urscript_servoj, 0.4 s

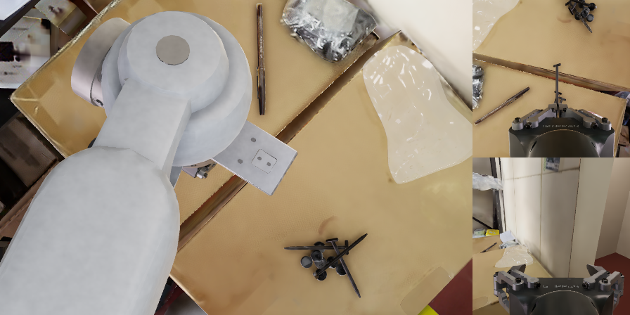R joints -105 57 71 134 42 -33 -22, 420 -342 180, 93 26 -28, 27 -96 1, 102. L joints 132 77 -59 -58 -61 -14 69, 589 126 97, -10 -16 -98, -86 52 0, 4. Camera 593 151 720, -3 -7 -100, 2 -100 7
servoj([-1.8333, 1.0003, 1.2395, 2.3314, 0.7348, -0.5809, -0.3921]) # right
rq_move(0) # right
servoj([2.3023, 1.3383, -1.0233, -1.0129, -1.0587, -0.2367, 1.2014]) # left
rq_move(246) # left

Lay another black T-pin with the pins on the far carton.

servoj([2.5173, 1.4087, -1.0513, -0.6247, -0.9779, -0.6321, 1.3405]) # left
rq_move(255) # left
